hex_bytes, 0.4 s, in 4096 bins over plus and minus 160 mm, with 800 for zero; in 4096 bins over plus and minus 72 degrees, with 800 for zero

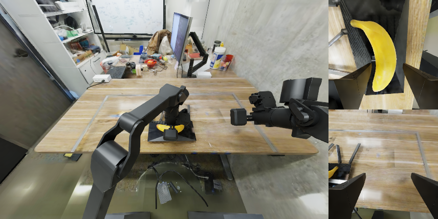R 334 347 296, -3 71 70, 100 -1 5, 86. L 27 466 307, 1 100 7, -7 7 -99, 59. Camera 539, -1 72 69, 100 1 0

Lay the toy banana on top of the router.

8008008008008008000003F97A75C08BF8C059340E
